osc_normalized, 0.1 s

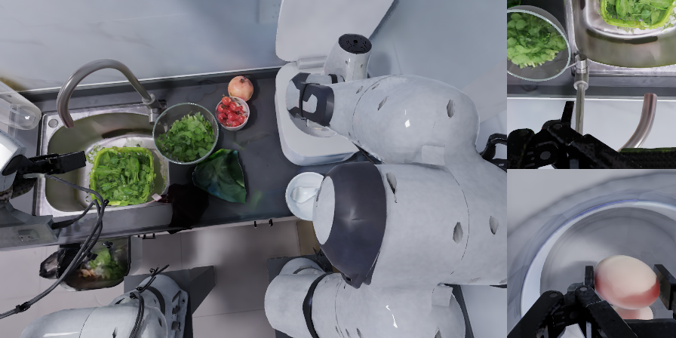R 481 -330 85, -9 3 -100, 19 98 1, 54. L 343 276 386, 45 -2 -89, -1 100 -3, 88. Camera 150 -88 913, 24 -3 -97, -11 -99 0

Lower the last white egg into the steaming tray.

[-0.001, -0.002, -0.057, 0.000, 0.000, 0.000, 0.00, 0.000, 0.000, 0.000, 0.000, 0.000, 0.000, -1.00]
